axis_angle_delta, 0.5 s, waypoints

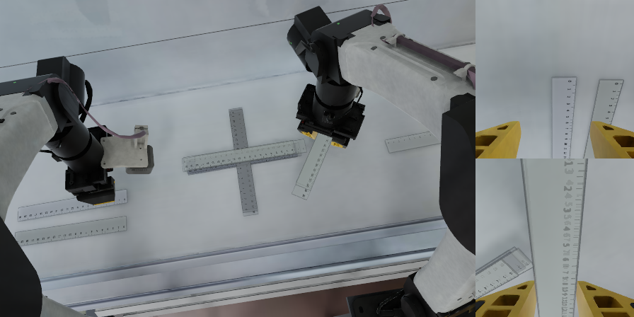R 302 -148 70, -3 -1 -100, -55 -83 2, 27. L 289 237 71, -4 0 -100, -100 -3 4, 49. Camera 9 -3 717, 39 2 -92, -14 -99 -8

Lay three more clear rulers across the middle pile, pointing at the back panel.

right position: 0.9 11.0 -0.4; rotation: 0.02 -0.03 1.00 24.8; gripper: 2.2
left position: -1.3 8.0 -2.4; rotation: -0.11 -0.49 -0.86 2.3; gripper: 4.8
